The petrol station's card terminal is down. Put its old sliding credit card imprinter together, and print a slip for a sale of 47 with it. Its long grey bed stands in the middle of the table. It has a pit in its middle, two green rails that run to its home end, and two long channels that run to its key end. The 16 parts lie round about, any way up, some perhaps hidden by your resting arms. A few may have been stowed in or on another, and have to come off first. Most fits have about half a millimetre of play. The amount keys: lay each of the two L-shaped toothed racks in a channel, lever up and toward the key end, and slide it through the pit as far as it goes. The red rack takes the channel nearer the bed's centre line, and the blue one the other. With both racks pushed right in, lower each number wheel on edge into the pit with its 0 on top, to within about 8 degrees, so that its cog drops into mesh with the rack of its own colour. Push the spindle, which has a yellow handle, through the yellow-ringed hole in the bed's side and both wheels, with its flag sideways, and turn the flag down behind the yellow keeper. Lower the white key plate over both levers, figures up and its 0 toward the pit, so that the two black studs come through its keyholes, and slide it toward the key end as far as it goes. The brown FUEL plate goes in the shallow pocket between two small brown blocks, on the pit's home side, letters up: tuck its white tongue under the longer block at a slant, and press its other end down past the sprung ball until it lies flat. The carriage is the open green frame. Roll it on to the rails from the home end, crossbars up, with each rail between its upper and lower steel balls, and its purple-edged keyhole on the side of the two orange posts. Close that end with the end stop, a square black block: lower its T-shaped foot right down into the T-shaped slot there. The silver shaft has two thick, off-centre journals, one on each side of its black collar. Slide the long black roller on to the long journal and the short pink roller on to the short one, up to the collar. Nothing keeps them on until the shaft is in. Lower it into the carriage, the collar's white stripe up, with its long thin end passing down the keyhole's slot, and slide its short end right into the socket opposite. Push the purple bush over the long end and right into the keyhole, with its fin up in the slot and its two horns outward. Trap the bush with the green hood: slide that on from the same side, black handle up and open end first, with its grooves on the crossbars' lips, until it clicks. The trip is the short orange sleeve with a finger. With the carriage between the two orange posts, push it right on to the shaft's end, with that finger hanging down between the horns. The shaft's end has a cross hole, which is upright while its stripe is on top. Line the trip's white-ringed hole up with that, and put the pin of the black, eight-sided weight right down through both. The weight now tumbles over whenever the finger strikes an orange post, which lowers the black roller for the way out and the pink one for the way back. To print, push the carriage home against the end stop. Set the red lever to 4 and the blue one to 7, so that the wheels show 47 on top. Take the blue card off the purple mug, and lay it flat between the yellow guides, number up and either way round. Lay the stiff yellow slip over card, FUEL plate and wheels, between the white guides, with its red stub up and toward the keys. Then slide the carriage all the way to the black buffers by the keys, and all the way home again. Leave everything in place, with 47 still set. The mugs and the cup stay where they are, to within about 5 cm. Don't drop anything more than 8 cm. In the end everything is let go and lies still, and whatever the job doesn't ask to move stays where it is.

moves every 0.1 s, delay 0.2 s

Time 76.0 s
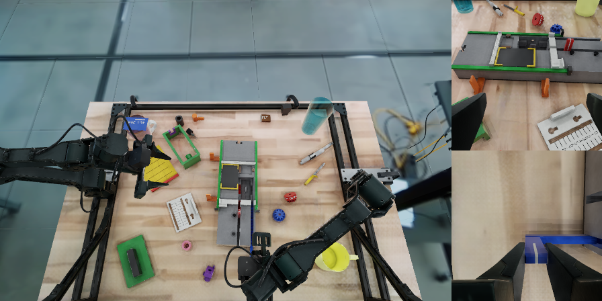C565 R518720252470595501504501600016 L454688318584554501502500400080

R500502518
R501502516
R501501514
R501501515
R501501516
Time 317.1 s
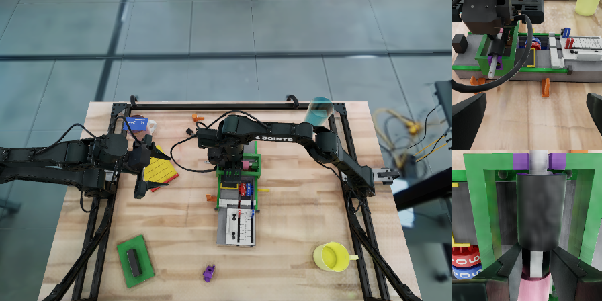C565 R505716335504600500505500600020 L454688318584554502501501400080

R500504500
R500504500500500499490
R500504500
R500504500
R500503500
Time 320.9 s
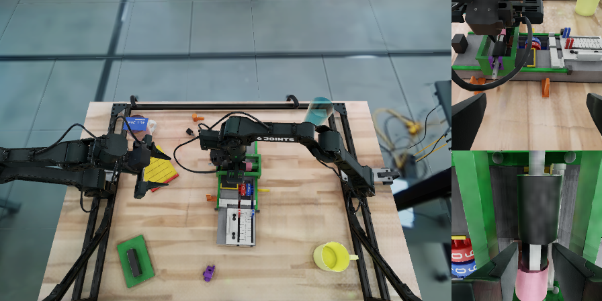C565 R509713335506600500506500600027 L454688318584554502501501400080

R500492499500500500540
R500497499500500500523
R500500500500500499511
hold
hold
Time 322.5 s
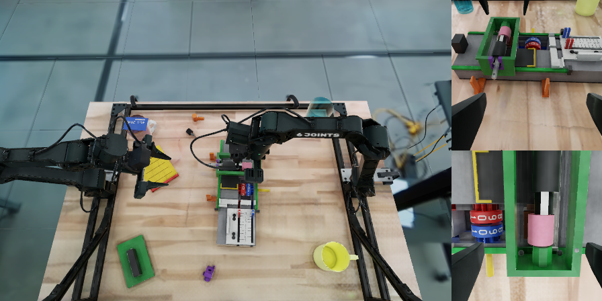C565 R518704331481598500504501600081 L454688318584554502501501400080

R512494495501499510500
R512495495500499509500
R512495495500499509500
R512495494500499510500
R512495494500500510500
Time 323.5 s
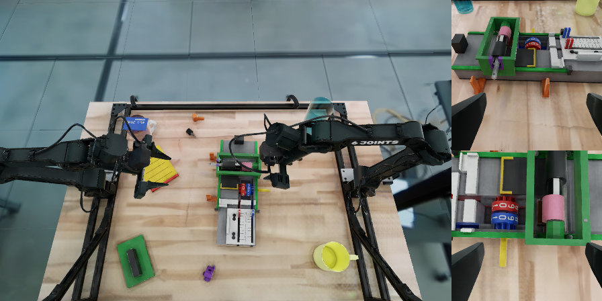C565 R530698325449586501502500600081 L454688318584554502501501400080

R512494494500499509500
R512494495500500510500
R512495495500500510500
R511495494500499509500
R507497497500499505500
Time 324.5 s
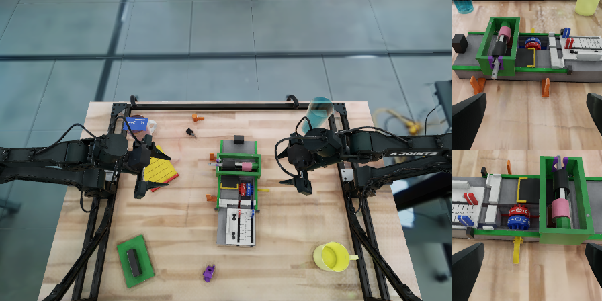C565 R540693321427568500500500600081 L454688318584554502501501400080

R506497497500499505500
R505498498501500504500
R504499498500500503500
R504499498500500503500
R504498498500500503500
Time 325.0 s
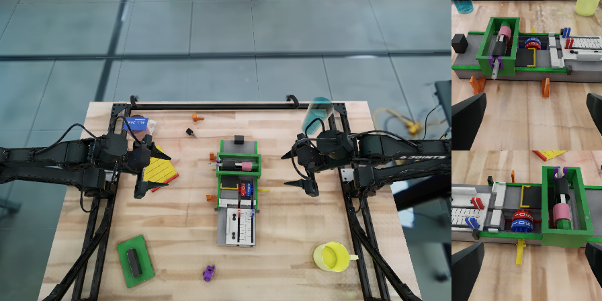C565 R542691319422562500499499600081 L454688318584554502501501400080

R504498498500500503500
R504499498
R504499498500500503500
R504499499
R504499499500499503500
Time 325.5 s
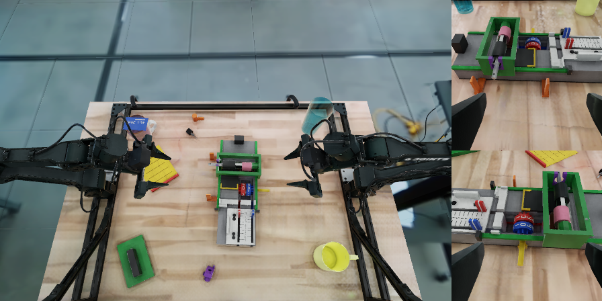C565 R544690318419558500499499600081 L454688318584554502501501400080

R503499498
R503499498500500503500
R503499498
R504499499500500502500
R504499499500499503500
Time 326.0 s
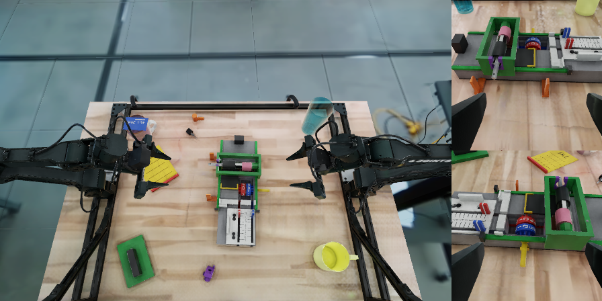C565 R546689318416554500499499600081 L454688318584554502501501400080

R503500499
hold
hold
hold
hold
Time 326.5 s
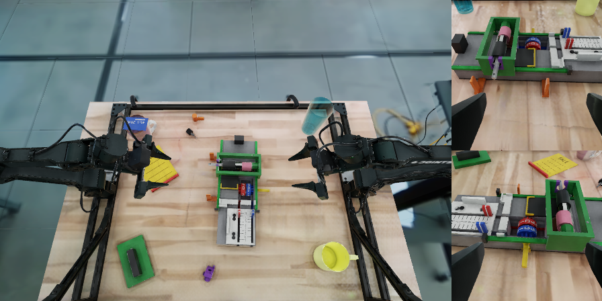C565 R547689317415552498498499600081 L454688318584554502501501400080

L501501499500501500500
L503499496501504501500
L505499493503507504500
L508496489505510505500
L511496485506514507500
L514496482507517508500
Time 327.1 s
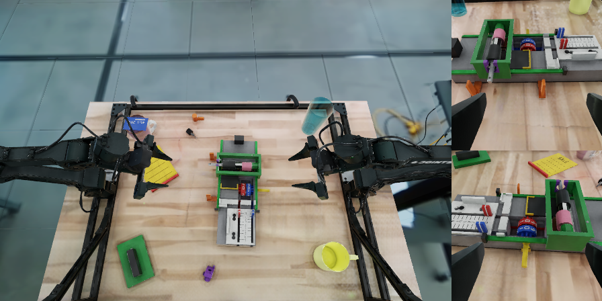C565 R547689317415552499498499600081 L455687315583556496493504400080

L516498478508521508500
L518499475508523508500
L520500472508525509500
L522502469507527509500
L523505467507529508500
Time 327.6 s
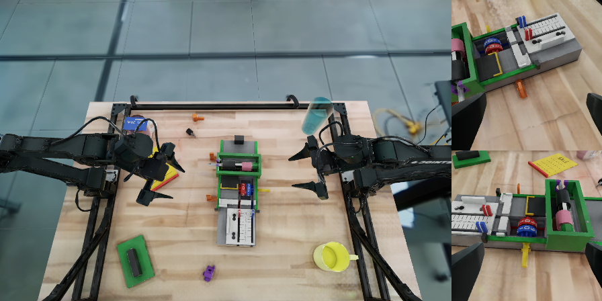C565 R547689317415552499498499600081 L464687304567571477457512410080

L523508465505531507500
L523511464504532506500
L522514462503532506500
L521518462501531505500
L520521462499530504500
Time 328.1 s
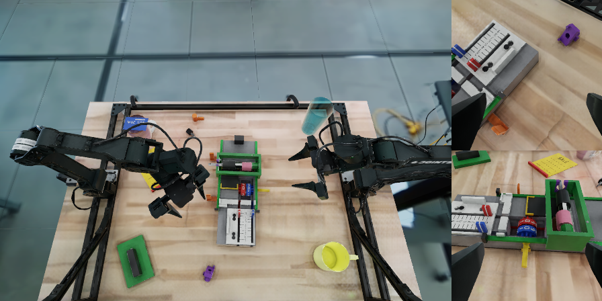C565 R547689317415552499498499600081 L475692286538581455416509446080

L517524462498529504500
L515526463497528503500
L512527464495526503500
L509527466494523502500
L506528470494521502500
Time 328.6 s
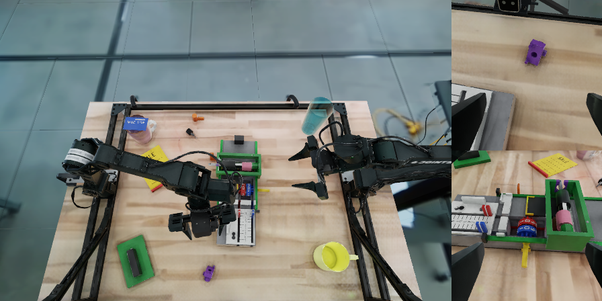C565 R547689317415552499498499600081 L483705268505580440400501493080

L504527473494519501500
L502525476494516501500
L501521479494513501500
L500518484495510501500
L500513489497507500500
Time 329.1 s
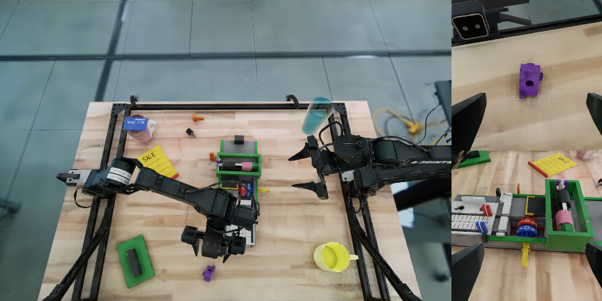C565 R547689317415552499498499600081 L484718255483573433403498523080

L500508494498504500500
L500503497
hold
hold
hold
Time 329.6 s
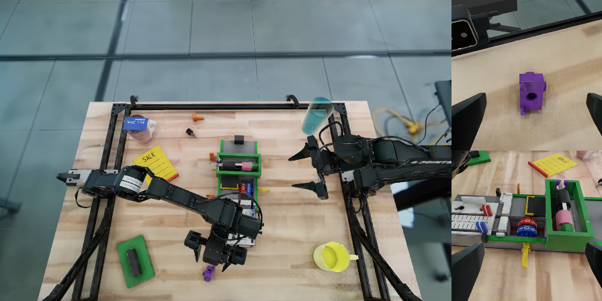C565 R547689317415552499498499600081 L484721251477570432405498530080

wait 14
L500503498500500500465
L500505496500500500465
L500507494500500500476
L499506494500500500493
L500505496
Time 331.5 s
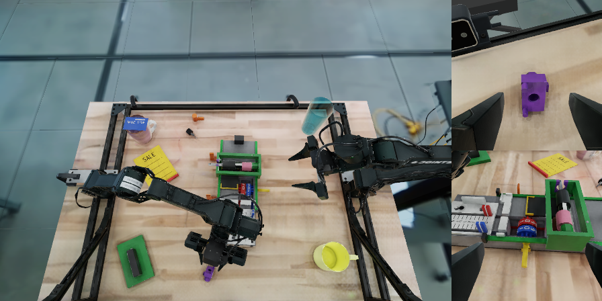C565 R547689317415552499498499600081 L484723250478570432405499530046

L500504497
L499504497
L499504496
L499504496
L499503497
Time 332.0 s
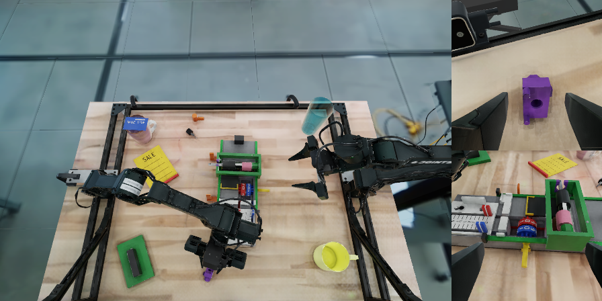C565 R547689317415552499498499600081 L484725248478570432405499530045

L499504497
L499504497
L500503497
L499503497
L499503497
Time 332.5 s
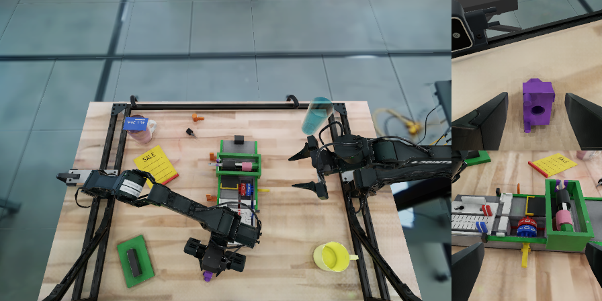C565 R547689317415552499498499600081 L483727247478570432405499530045

L499503496
L499504497
L499502498500499500460
L500501499500499500460
L501500500500500500467
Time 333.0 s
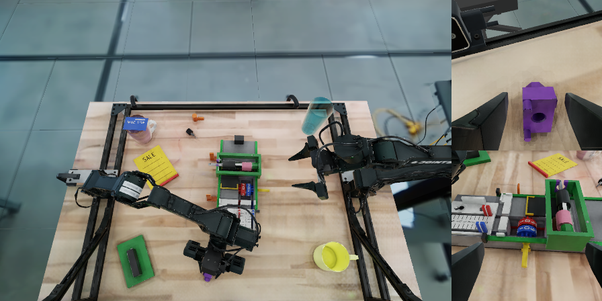C565 R547689317415552499498499600081 L483729245478570432405499530033

L501499501500500500477
L500499500500500499476
L500500500500500500476
hold
hold
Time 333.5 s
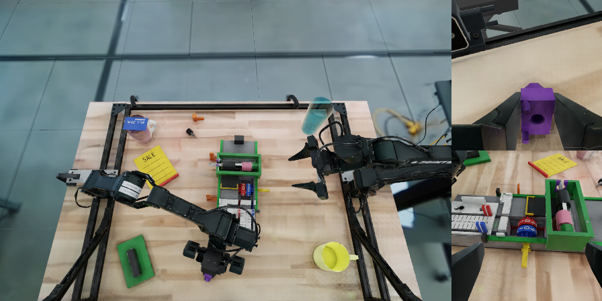C565 R547689317415552499498499600081 L483729245478570432405499530024

hold
hold
hold
hold
hold
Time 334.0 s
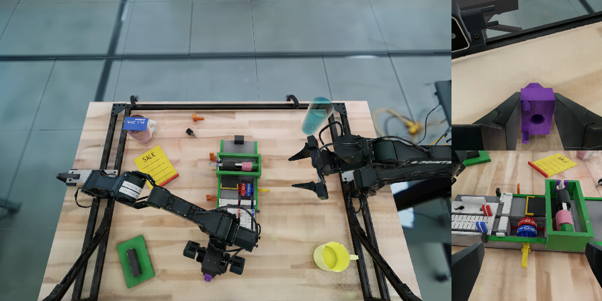C565 R547689317415552499498499600081 L483729245478570432405499530024

L498487502
L495473503
L493456504
L492447505
L491443506
L491443507
L492449506
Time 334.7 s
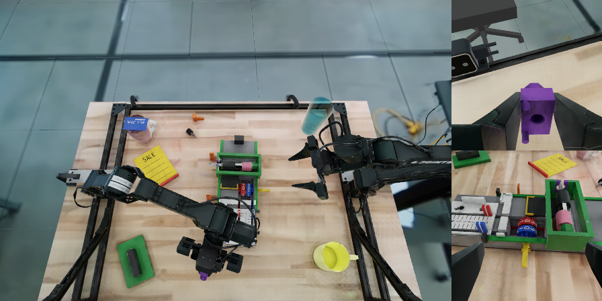C565 R547689317415552499498499600081 L480708247478570432404499530024

L493454505
L496474502
L499491500
L501501500
hold
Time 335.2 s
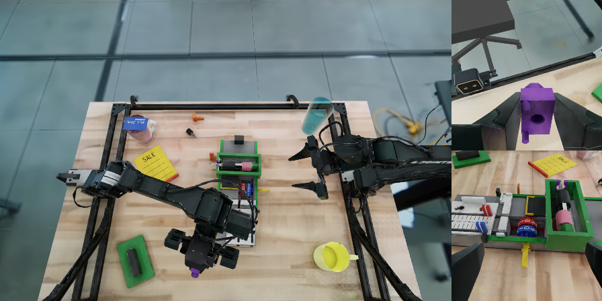C565 R547689317415552499498499600081 L477690249478570432404498530024

hold
hold
hold
L500501501501499500490
L499504505503496502490
L498510511507493505490
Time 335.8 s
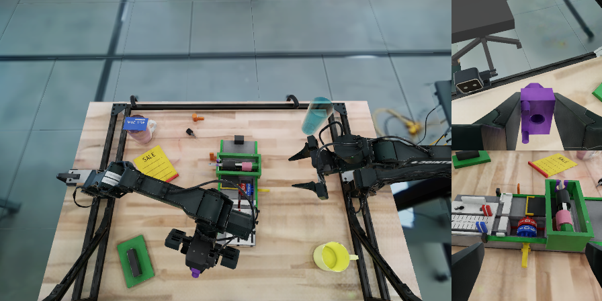C565 R547689317415552499498499600081 L477690249478570432405499530024

L497515518511489508490
L495520523514486511490
L493522527516483512490
L490526532518480513490
L487527537520477513490
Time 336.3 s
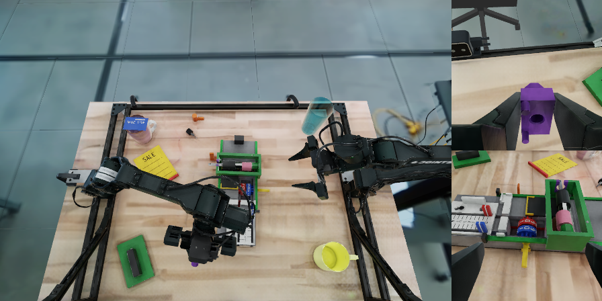C565 R547689317415552499498499600081 L475698258480580443402481509024

L484528540521475513490
L481528541522474512490
L478528543523473512490
L475527544523473511490
L473526543522473509490
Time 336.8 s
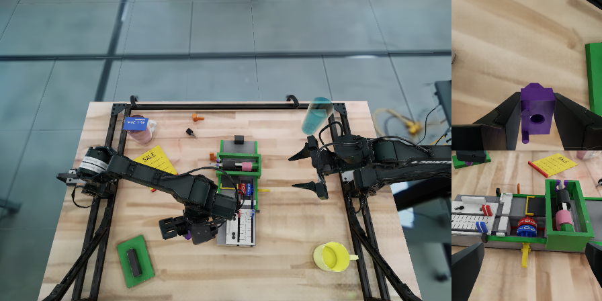C565 R547689317415552499498499600081 L466711278480592467415467458024

L472524542522474507490
L471522540521475506490
L471519536519477505490
L473515532517480503490
L476513528515483502490
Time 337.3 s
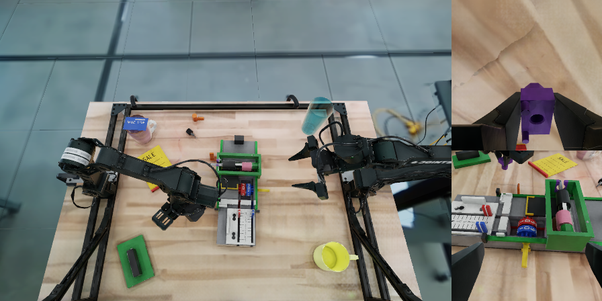C565 R547689317415552499498499600081 L452722298477597494447482417024

L480511523513486502490
L485508516509490501490
L490504509505494501490
L496502504502498500490
L499500501
